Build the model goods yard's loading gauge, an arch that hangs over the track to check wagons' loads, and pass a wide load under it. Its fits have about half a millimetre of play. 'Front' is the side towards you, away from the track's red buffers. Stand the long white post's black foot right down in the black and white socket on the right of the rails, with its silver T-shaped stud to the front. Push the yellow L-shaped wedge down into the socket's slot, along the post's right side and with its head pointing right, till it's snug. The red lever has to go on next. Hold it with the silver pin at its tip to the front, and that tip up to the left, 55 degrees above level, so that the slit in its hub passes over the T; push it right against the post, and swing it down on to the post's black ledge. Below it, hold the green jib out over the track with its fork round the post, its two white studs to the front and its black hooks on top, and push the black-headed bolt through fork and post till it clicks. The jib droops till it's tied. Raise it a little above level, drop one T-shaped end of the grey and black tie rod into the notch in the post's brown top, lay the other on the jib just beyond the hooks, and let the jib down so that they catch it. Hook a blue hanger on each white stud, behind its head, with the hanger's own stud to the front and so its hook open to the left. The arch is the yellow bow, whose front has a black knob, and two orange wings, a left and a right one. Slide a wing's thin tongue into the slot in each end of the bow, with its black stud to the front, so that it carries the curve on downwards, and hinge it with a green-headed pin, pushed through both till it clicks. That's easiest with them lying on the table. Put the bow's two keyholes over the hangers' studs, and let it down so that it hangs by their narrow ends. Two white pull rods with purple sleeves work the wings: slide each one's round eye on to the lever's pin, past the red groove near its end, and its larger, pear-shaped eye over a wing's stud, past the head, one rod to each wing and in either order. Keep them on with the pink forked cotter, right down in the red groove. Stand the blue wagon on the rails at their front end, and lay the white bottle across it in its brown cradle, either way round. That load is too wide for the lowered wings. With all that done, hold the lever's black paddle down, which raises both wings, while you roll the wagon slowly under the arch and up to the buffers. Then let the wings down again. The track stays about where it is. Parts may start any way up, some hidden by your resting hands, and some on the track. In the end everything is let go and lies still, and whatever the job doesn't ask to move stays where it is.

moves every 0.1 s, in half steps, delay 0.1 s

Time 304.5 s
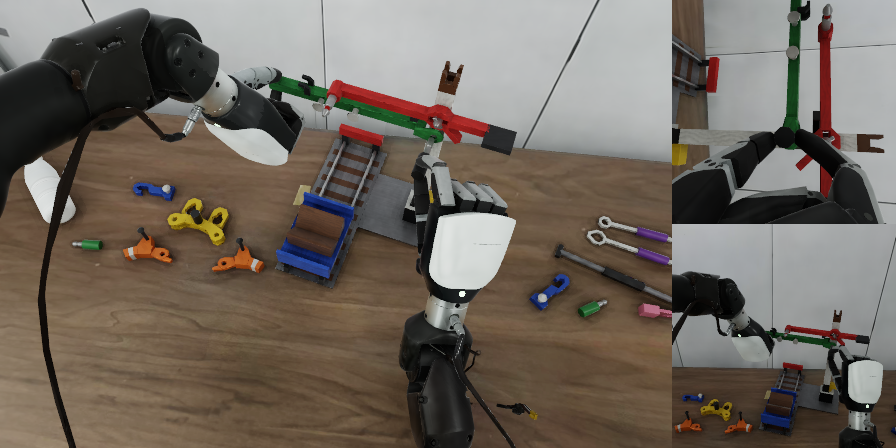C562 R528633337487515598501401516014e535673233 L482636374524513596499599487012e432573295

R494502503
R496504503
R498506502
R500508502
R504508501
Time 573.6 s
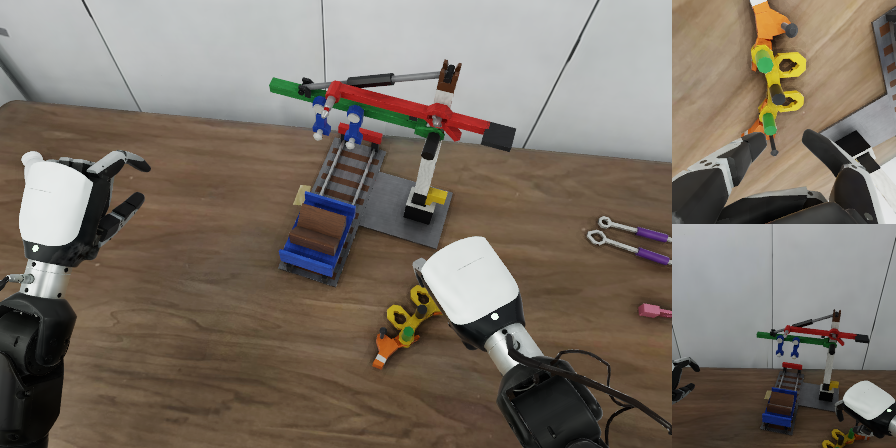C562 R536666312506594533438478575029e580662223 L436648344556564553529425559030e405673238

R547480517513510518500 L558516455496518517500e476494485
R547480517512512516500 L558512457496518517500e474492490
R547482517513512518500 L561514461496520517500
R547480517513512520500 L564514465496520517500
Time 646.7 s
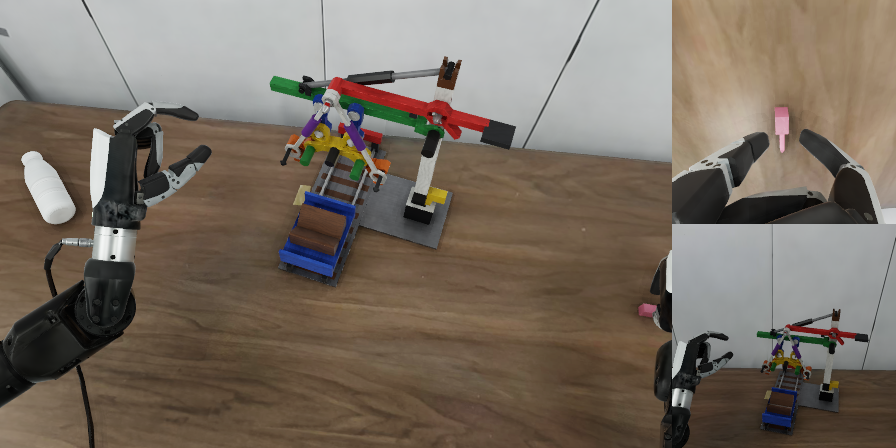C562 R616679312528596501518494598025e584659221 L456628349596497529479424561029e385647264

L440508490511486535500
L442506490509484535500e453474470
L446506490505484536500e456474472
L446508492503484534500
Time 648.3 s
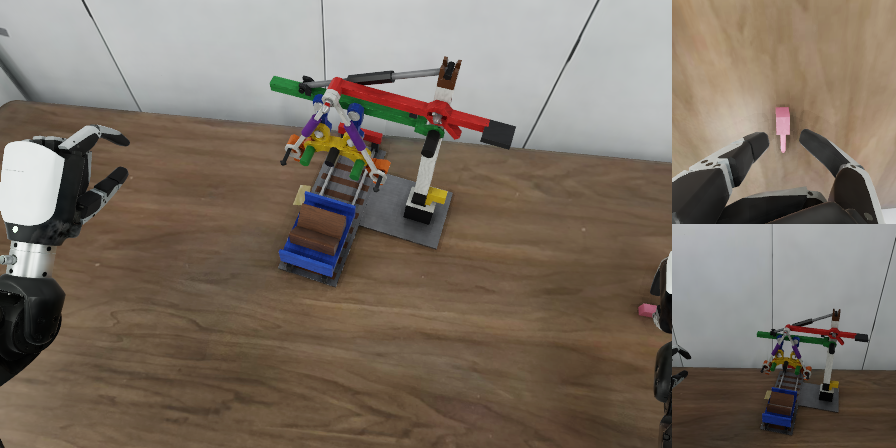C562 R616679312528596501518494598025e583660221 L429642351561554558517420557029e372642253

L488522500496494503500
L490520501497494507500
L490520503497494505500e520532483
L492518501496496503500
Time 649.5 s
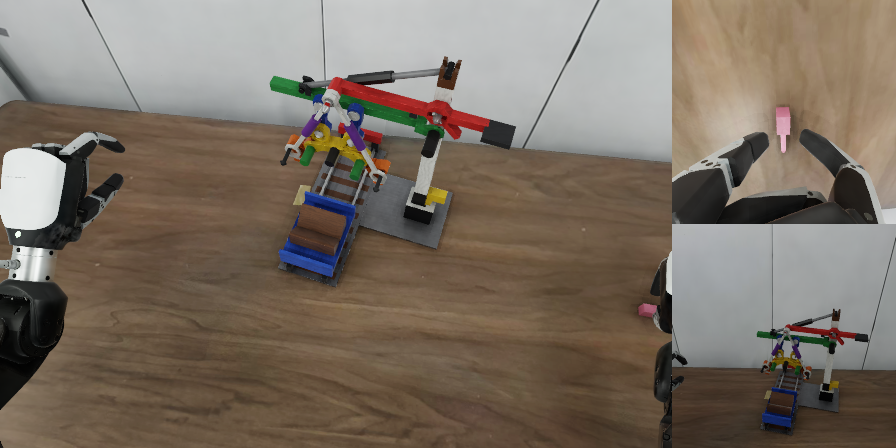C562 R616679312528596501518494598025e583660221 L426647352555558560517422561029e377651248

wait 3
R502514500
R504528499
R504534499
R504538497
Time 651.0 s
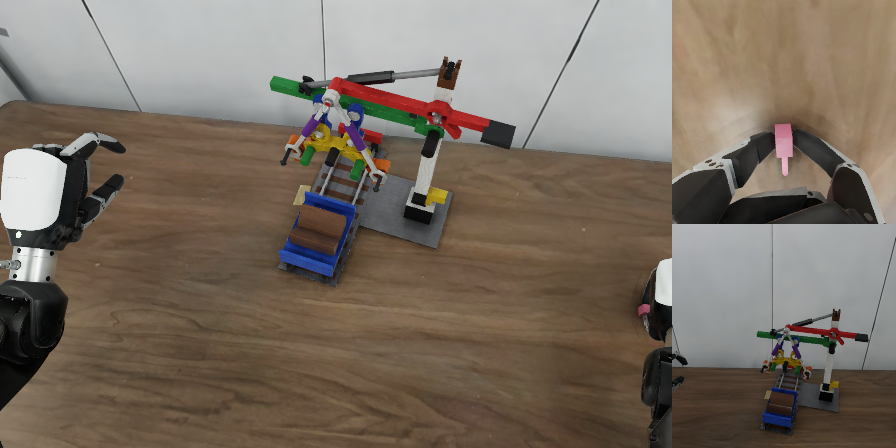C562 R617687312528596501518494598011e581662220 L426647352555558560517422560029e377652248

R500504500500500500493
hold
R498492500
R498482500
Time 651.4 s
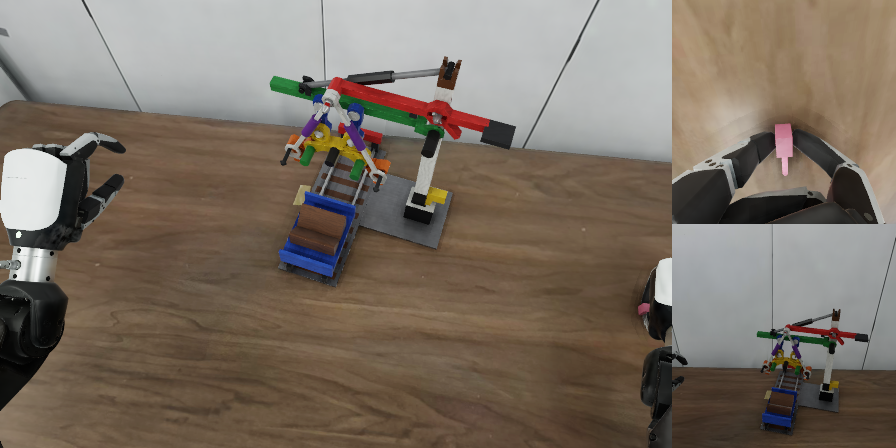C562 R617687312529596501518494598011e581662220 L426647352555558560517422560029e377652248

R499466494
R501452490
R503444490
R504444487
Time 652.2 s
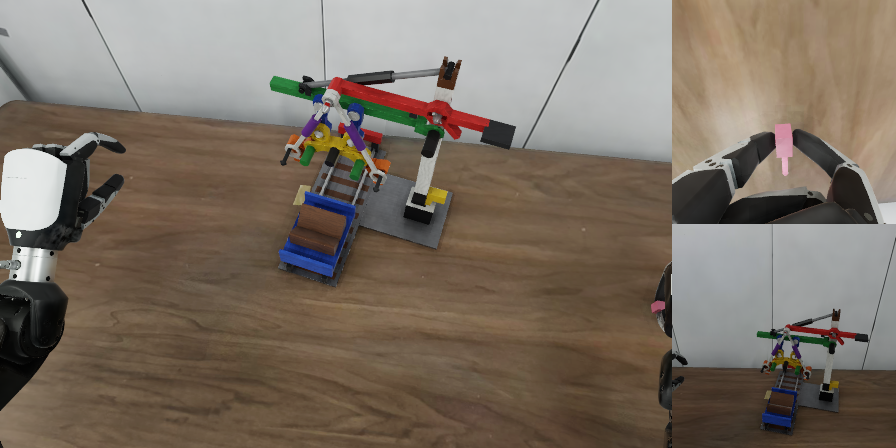C562 R616677309529596500518494598011e584660219 L426647352555558560517422560029e377652248

R502494500
R504494499
R502494500
R502496500
hold
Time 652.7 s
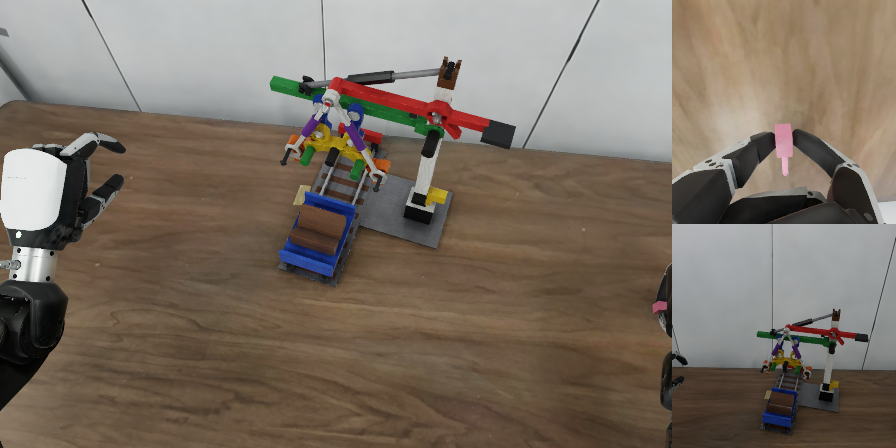C562 R617677309529596500518494598011e584660219 L426647352555558560517422560029e377652248

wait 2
R475492497500490500494
R451486495500480500494
R434480491502474500494
R430480490500472498494
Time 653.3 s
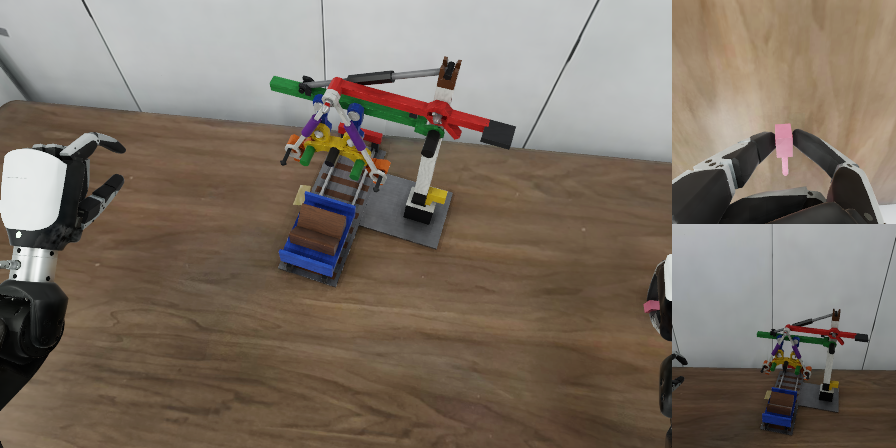C562 R611674309527596504511493599011e584660217 L426647352555558560517422560029e377652248

R436484489500474498494
R436484491500474498494
R432486490500474498494
R432486492502474498494
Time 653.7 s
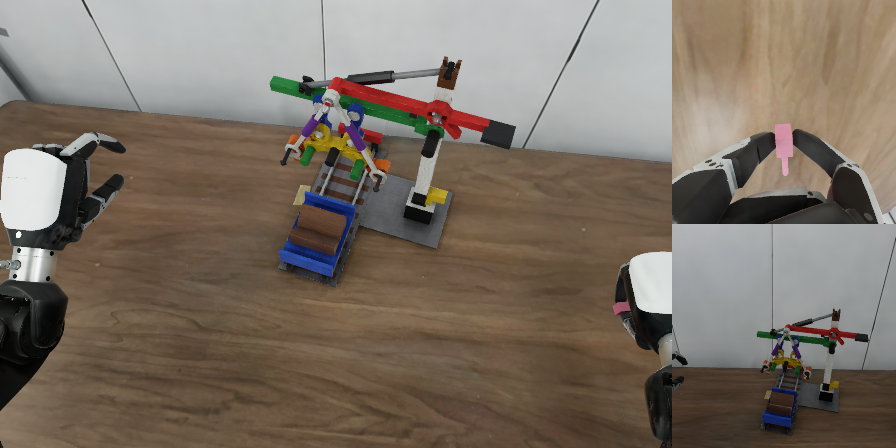C562 R598671307526596509493493599011e585660214 L426647352555558560517422560029e377652248

R430492490502472498494
R428496490500472498494
R432498492500474498494e515490490
R430498492500472498494e517488490
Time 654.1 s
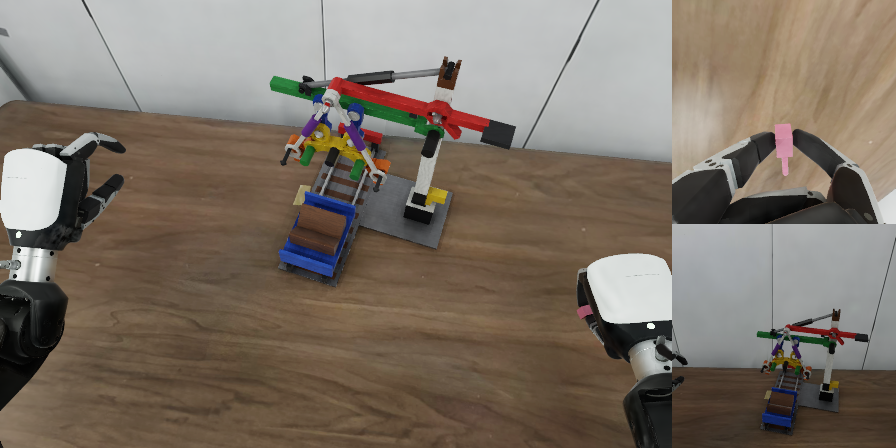C562 R584669306525596514475492596011e585660212 L426647352555558560517422560029e377652248

R428500490502470498494
R432500492502474500494
R430502492502474500494
R424502493502472500494e514488502
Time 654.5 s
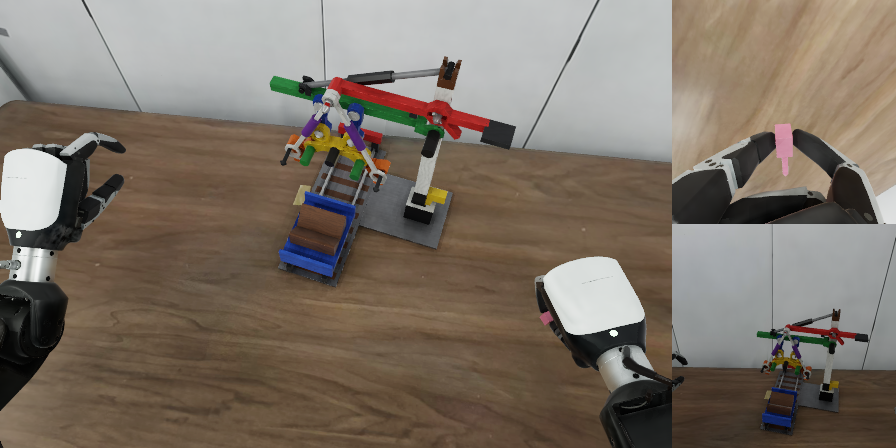C562 R570669304523595519457492590011e587659211 L426647352555558560517422560029e377652248

R426502492502472500494e517484506
R430502492500472498494
R428498494502470500494
R429496496504472499494
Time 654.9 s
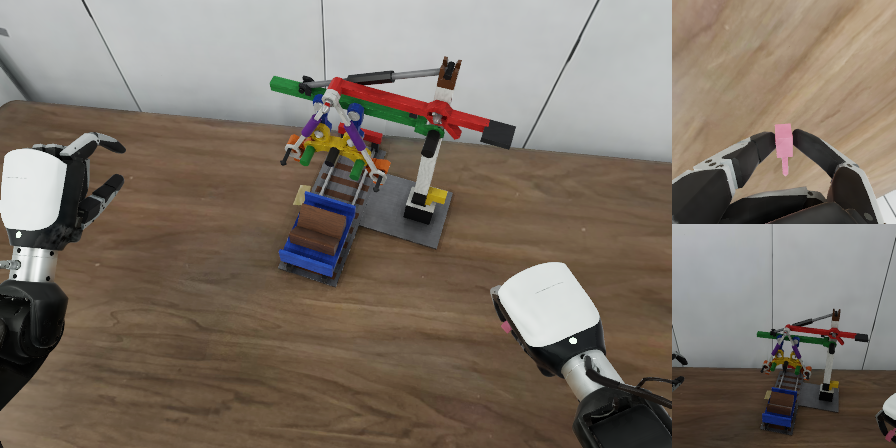C562 R556670303519596523441492580011e589657213 L426647352555558560517422560029e377652248

R429496496502472500494e511484523
R421496495502470500494e516480530
R431496496504472499494
R431496496504472499494
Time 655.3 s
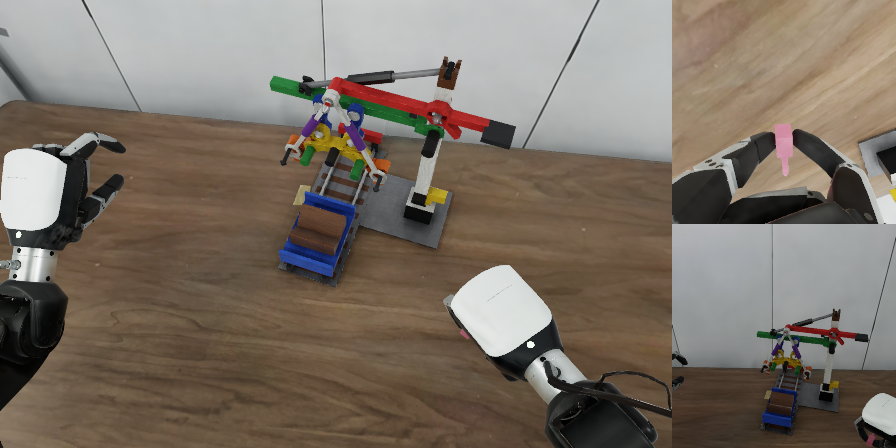C562 R542669301514595527427492568011e590656217 L426647352555558560517422560029e377652248

R424498495502472500494
R424498495502472502494e506482542
R422498495502472502494e509476545
R428504494502470498494
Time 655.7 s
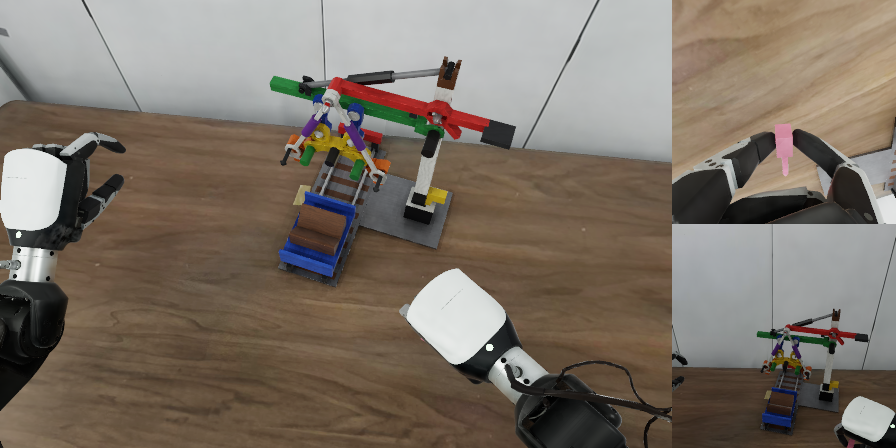C562 R530670300509595530417491555011e589655222 L426647352555558560517422560029e377652248

R431502496502472500494
R429508496502472500494
R422514495502472502494e491484550
R424516495502472502494e496476553
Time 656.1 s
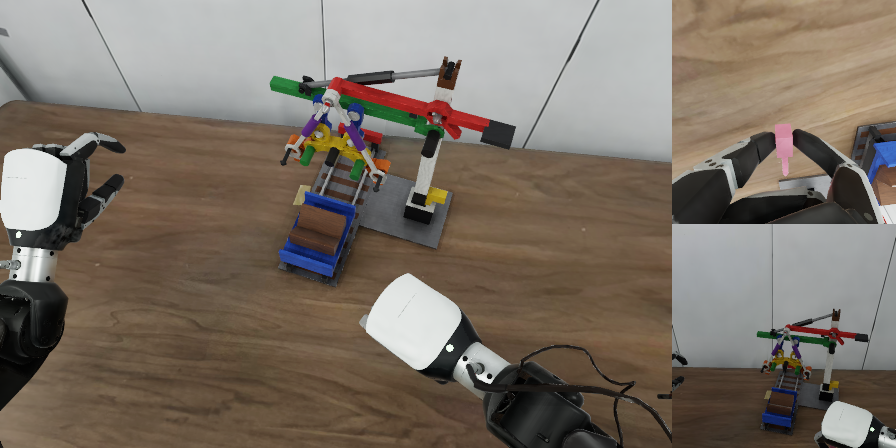C562 R514672298503595532407491536011e588653230 L426647352555558560517422560029e377652248

R431520496502472498494
R437522501501474496494
R437520501502476498494
R460510500502484500494e496474541
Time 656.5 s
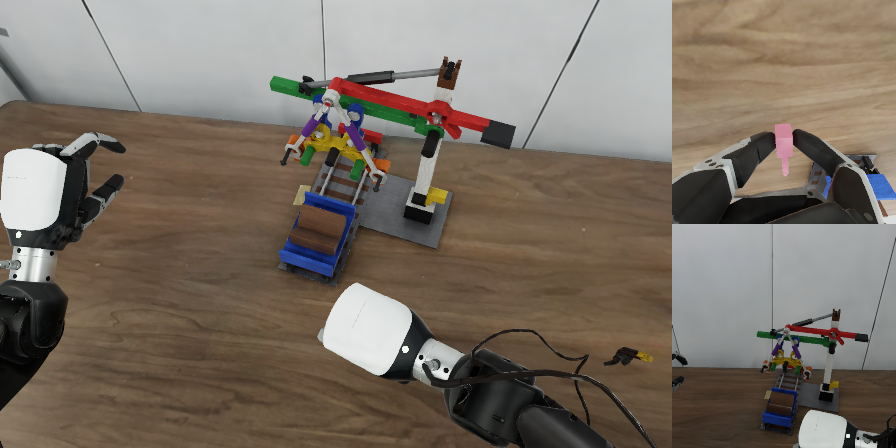C562 R504675297500595532403492523011e586650238 L426647352555558560517422560029e377652248

R470512500502490500494e505468538
R478516503502490498494
R476518501502490500494
R478516503502492500494
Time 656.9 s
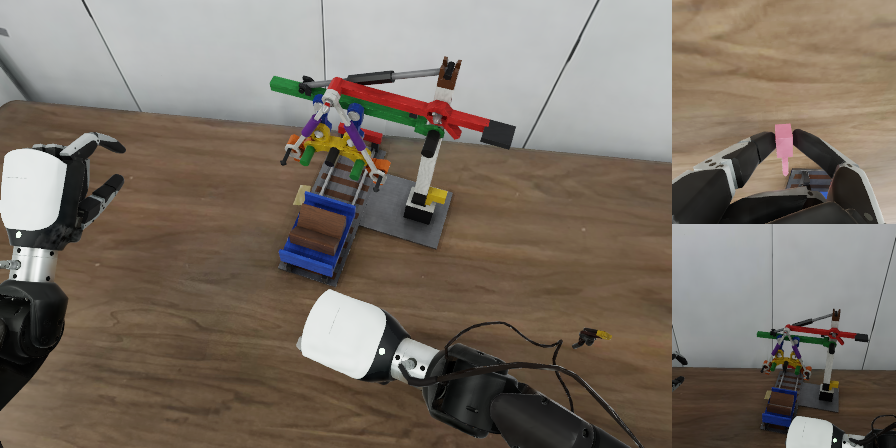C562 R498678297497594533401492515011e584647244 L426647352555558560517422560029e377652248

R477514497500492500494e498480527
R484512498e504474526
R494512501
R499514504
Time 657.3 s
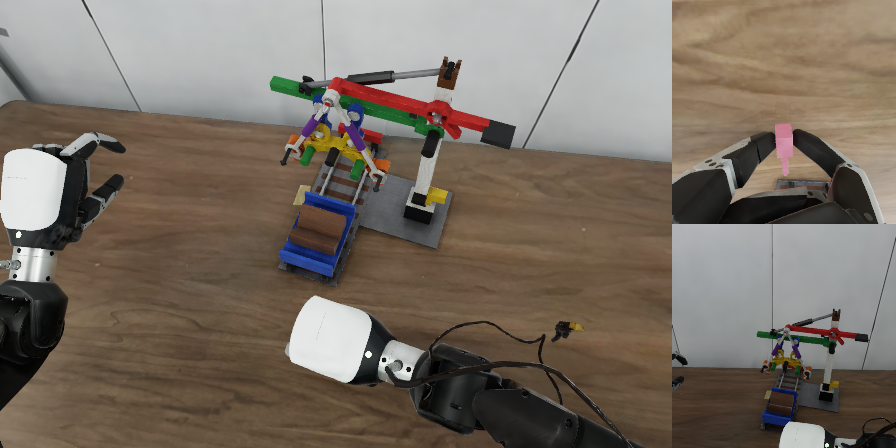C562 R494681296496594532401492510011e583646247 L426647352555558560517422560029e377652248

R496516503
R496512503e502488512
R496504499e504486512
R498500500
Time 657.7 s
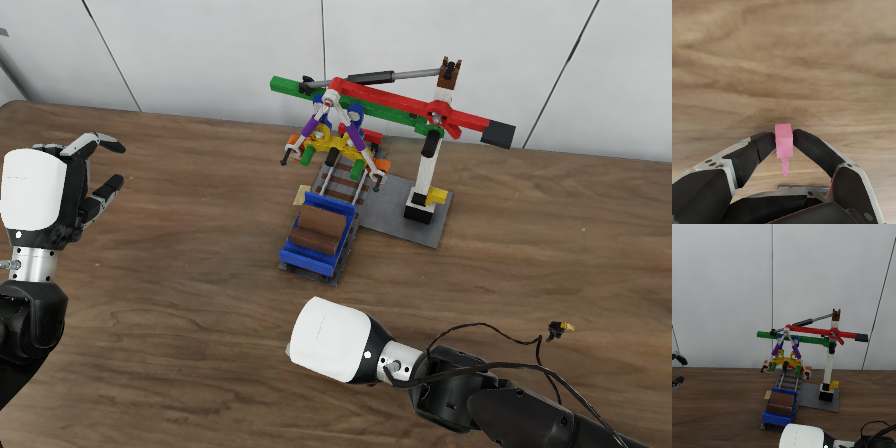C562 R494684296496595532401493510011e583645248 L426647352555558560517422560029e377652248

hold
hold
hold
hold
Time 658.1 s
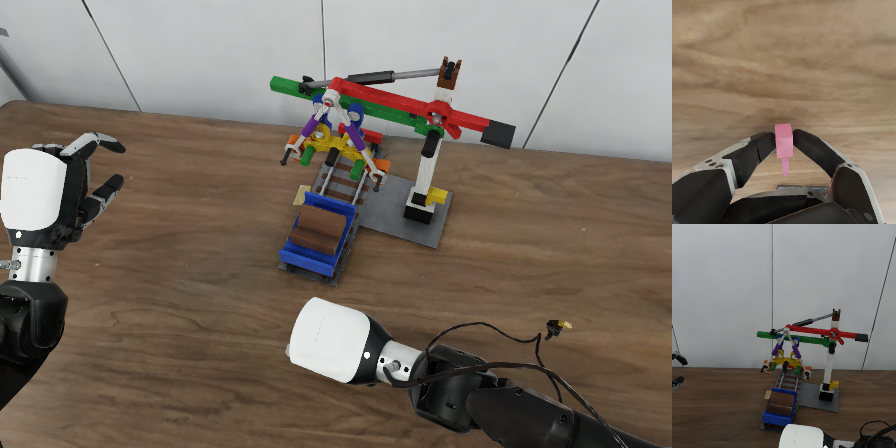C562 R494683297496594533401492510011e584644248 L426647352555558560517422560029e377652248

hold
hold
R500506498
R498512498
R498514498
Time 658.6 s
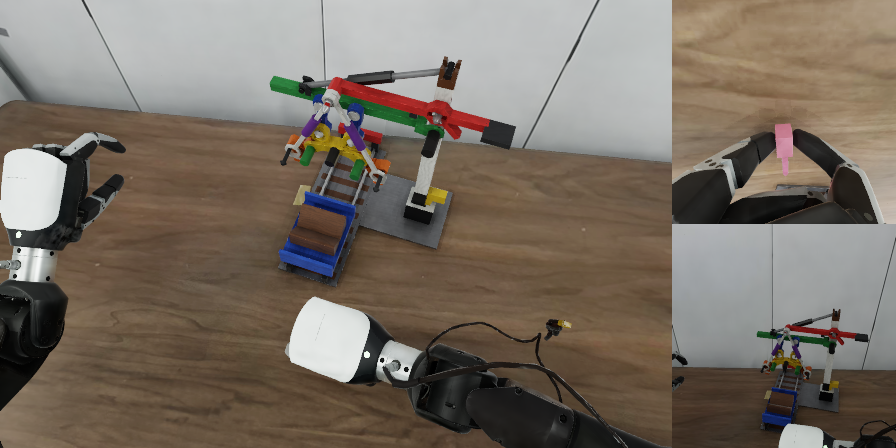C562 R494684297496594533401492510011e584644248 L426647352555558560517422560029e377652248

R500516498
R500516498500498500494e501494506
R500516498e501492508
R500512500
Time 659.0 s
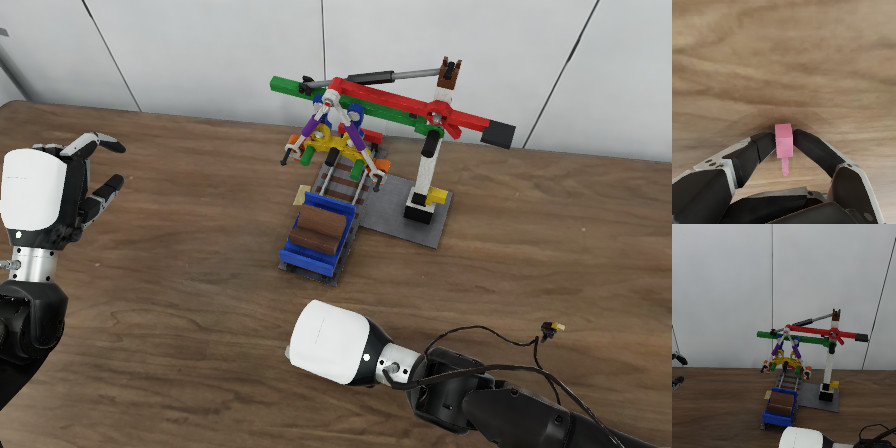C562 R494686296495594533401491510011e583644248 L426647352555558560517422560029e377652248

R503504504
R502504502
R502504500
R502504500
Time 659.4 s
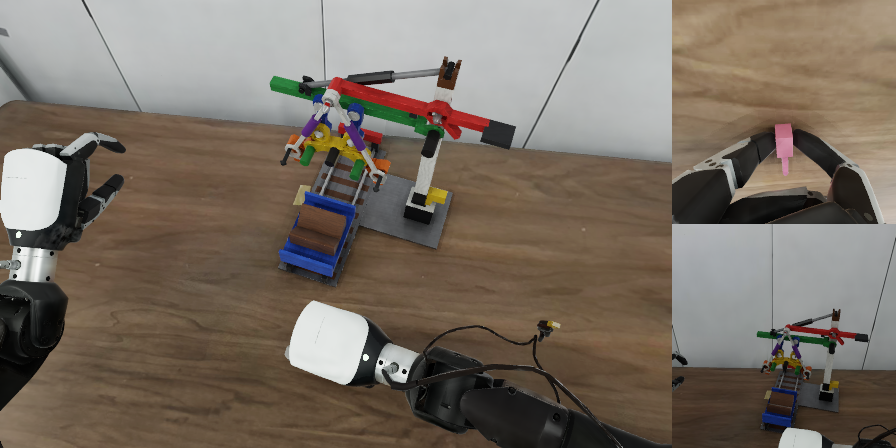C562 R494687297495594533401491509011e583644249 L426647352555558560517422560030e377652248

R502504500
R502504500
R502504500
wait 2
R500500498500500500527
R499498496500500500527
R497498496500498500516
R502502498500500500505
R501494496
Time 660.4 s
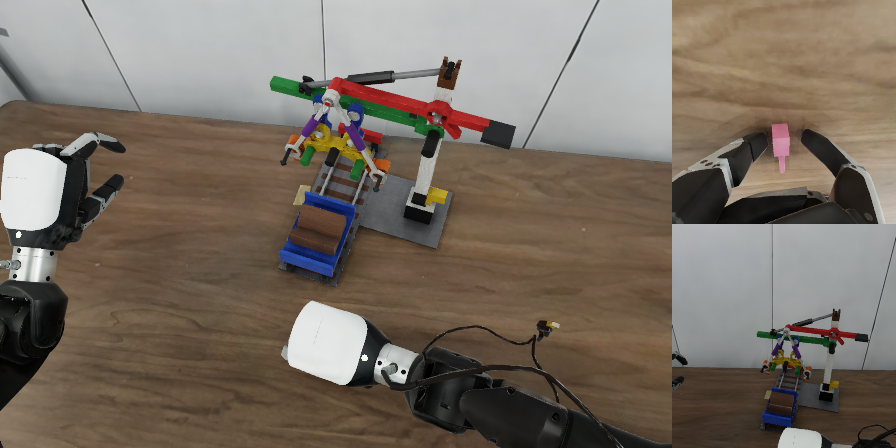C562 R493686297494594533401491509027e583643249 L426647352555558560517422560030e377652248

R501488494
R500474488
R498458486500498502500e513478506
R498450486e515476508
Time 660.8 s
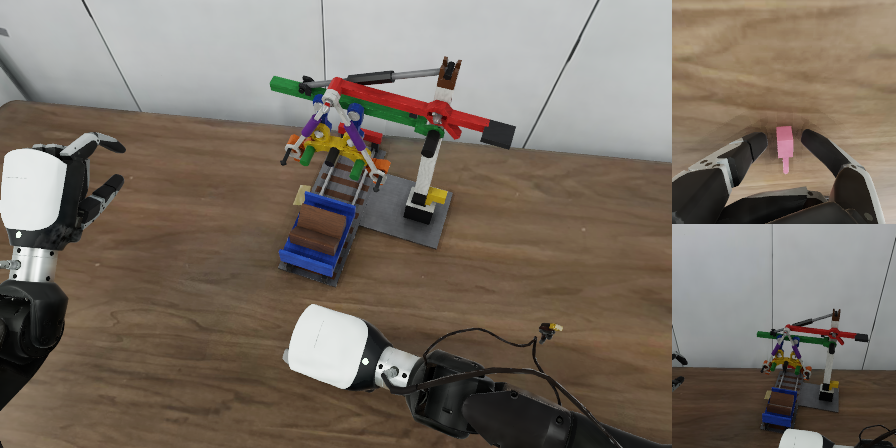C562 R493684294495595532401492509028e584642249 L426647352555558560517422560030e377652248

R501450492
R499466496
R498480500
R500490502
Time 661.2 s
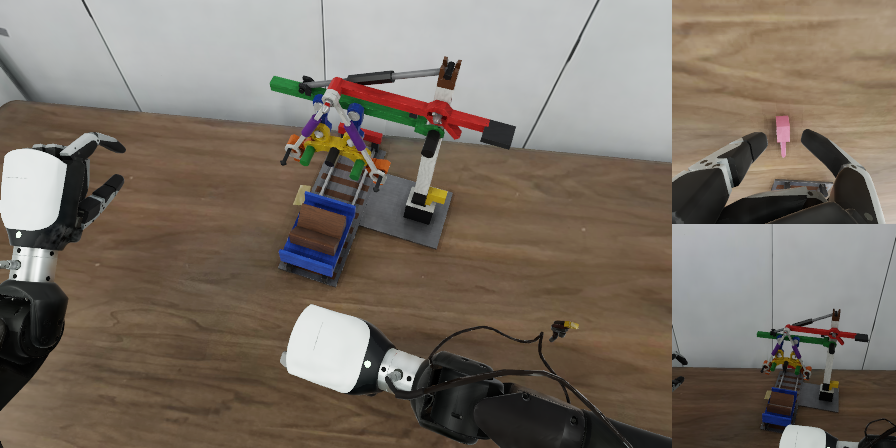C562 R493679293494594532401492508028e586640250 L426647352555558560517422560030e377652248

R500492502
R498492500
R498492500
R498494502
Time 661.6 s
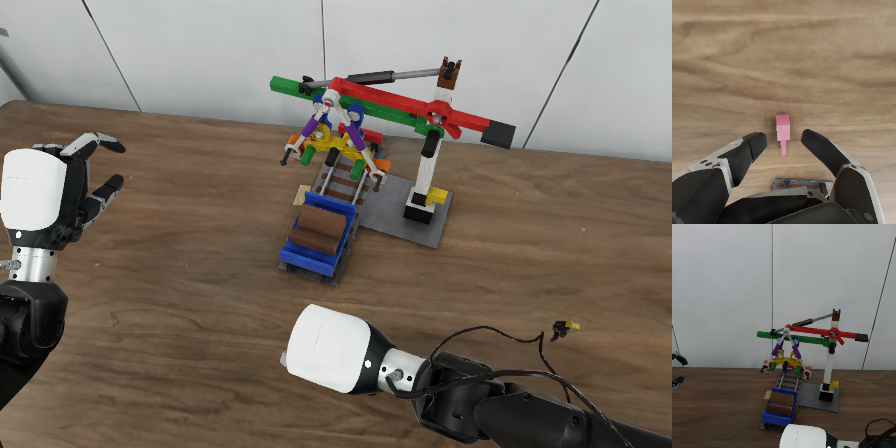C562 R494678293494594533401491508028e586639250 L426647352555558560517422560030e377652248

hold
hold
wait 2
R519492507501506508500 L514488482497508505500
R537484515504512516500 L529476461495516509500
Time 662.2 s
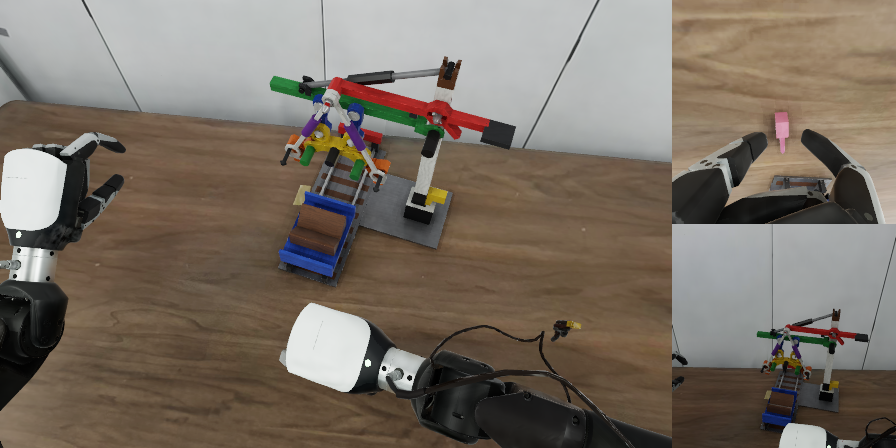C562 R494677293493594533401490508028e587639249 L427647352556559559518423561030e377651247

R552482523505516520500 L535462448496520513500e477484481
R555484520503516520500 L534460444494520515500e479488479
R553486521503516518500 L533464449496520513500
R558486522505518518500 L537466446496522513496
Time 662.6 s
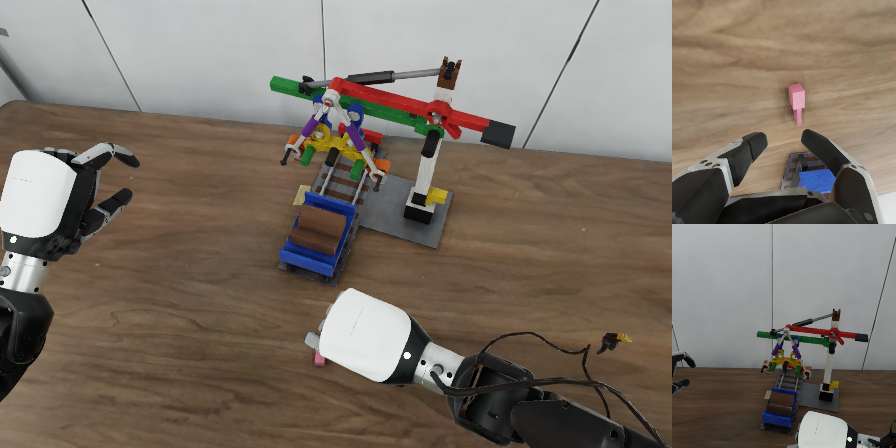C562 R503672298483591538405475517028e594638241 L435641341558567547533428561030e372648245

R562484523505520520500 L540472444494524517500
R555488520503518518500 L536474452496522515500e495496495
R558486522505520518500 L540486456494524515500e506510497
R562482523505520521500 L546492457494526513500
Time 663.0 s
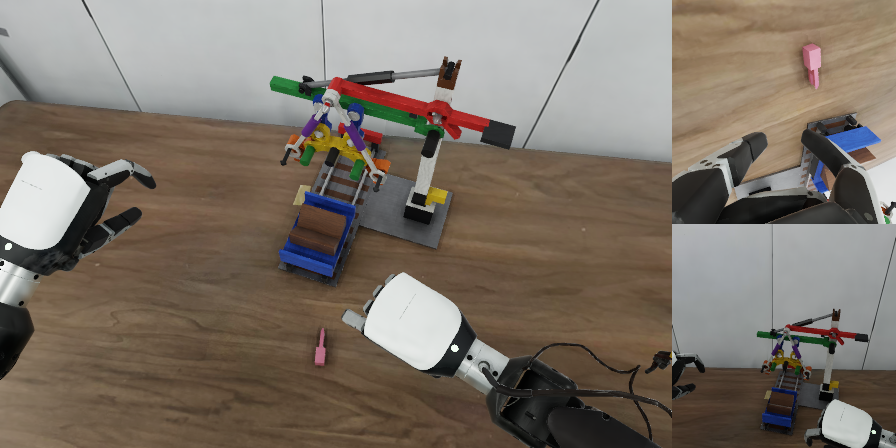C562 R514667302476587544412462527028e599638233 L442638332556575535550436558030e369644245

R551488519503516518500 L538498466495520511500
R555490520502518516500 L540504468496520513500
R558482524505522520500 L545510463494524515500e512506514
R552486521504520516500 L540508466494522513500e518514512
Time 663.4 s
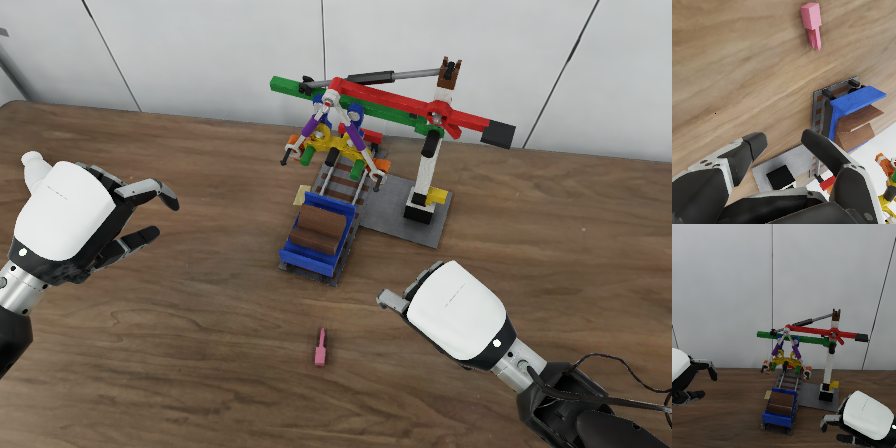C562 R523664306471583548420451535028e601638228 L449640325554581524562443554030e370644246

R553488521504520514500 L542508468495522511500
R558480524505522518500 L548508467496524513500
R552484521504518516500 L540506472495520511500
R553486521504520516500e498516472 L544508467494522513500
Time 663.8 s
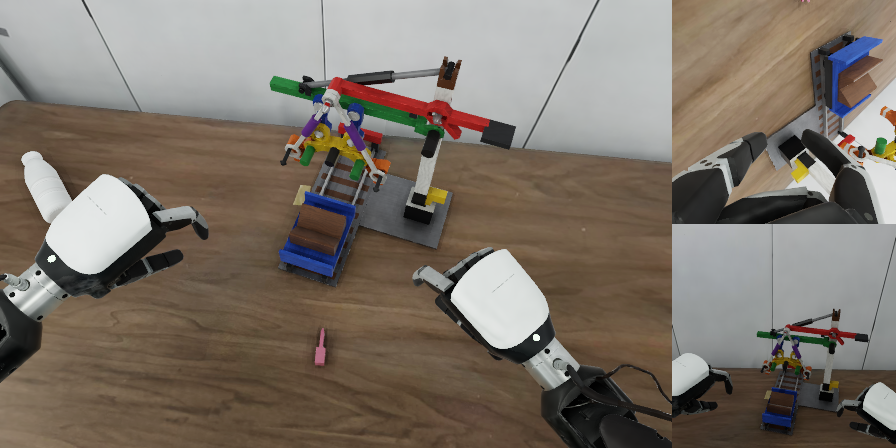C562 R535659312469577556433440545028e602639222 L459644318548587511575453545030e372645250

R558482524503524518500e494520471 L551512462492526515500e522498537
R547486519502520516500 L544508467496524513500e523502531
R547484519504520516500 L546506467495524511500
R552480523505524518500 L551512462492526513500
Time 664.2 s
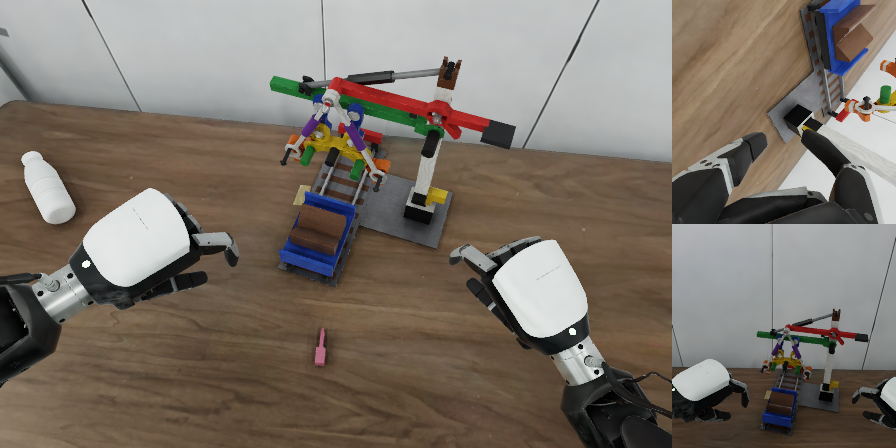C562 R545655316469572561447433552028e602641218 L466647311540592500586463536030e376644256

R545484520504520514500 L544508469495522511500
R545482520504520514500 L544510471496522513500
R554478525505524518500e482530486 L550520467492526515500
R546482522504520514500e480532487 L544514471495522511500
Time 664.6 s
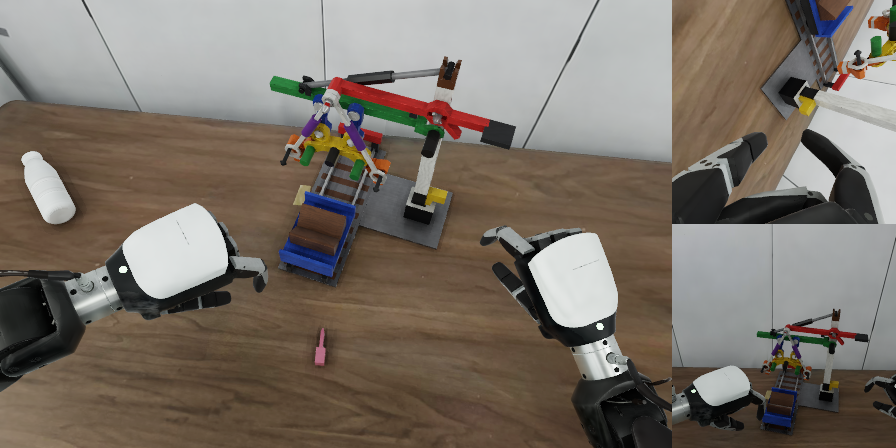C562 R553651320471568567460428556028e601643217 L474650305532594491592471525030e380643262

R543486520504520514500 L544526480495520511500
R550486521502524516500 L545540479494524515500
R545486520502522514500 L544540482492522513500
R541486518504520512500e475532497 L542542486494520511500
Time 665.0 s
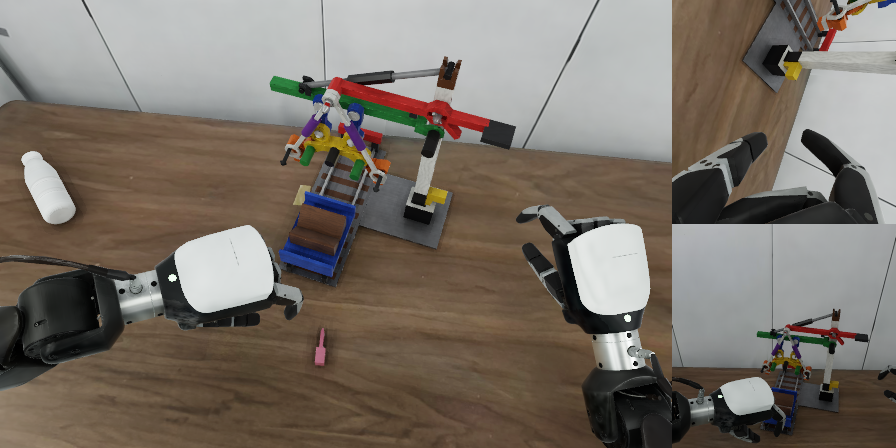C562 R563647324475564573476423559028e598647216 L482657300521596482597481512030e386643268

R541486518502520512500e468538501 L543552488494520513500
R545486520502522514500 L545558487494520513500
R539488517502518512500 L539558492494518511500
R526492514501514508500 L530550496495514509500
